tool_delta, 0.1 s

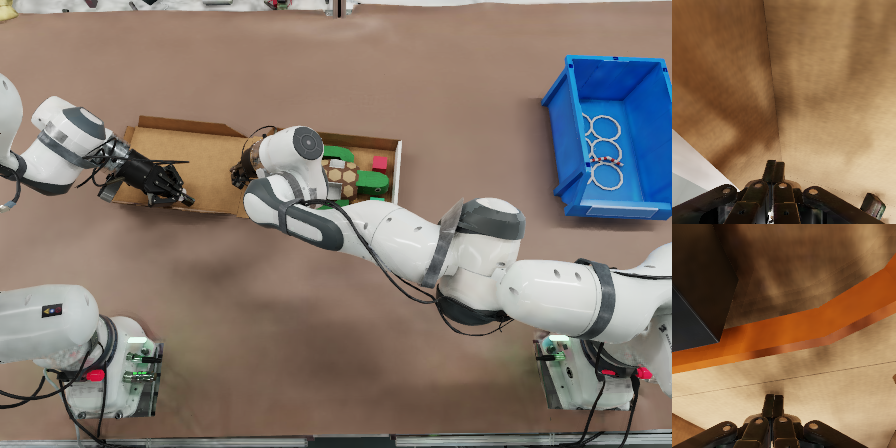R -265 1018 537, -60 77 24, -38 0 -93, 1. L -369 998 443, 70 66 -27, 10 28 95, 0. Camera 1036, 0 93 36, 100 0 0

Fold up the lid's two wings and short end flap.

R513501505500504499499 L482493482499500500540
